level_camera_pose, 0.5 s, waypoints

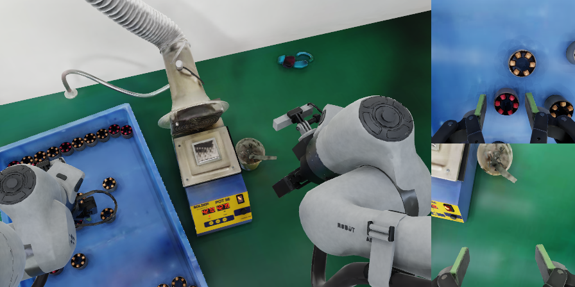R 177 720 337, -11 97 20, 86 -1 51, 90. L -338 869 297, -7 98 16, 91 0 42, 58. Camera 893, 0 86 51, 100 0 0
R544680334489597520586499551090 L416717324493598516591500542058

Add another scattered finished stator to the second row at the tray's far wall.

L416717324493598516591500542000
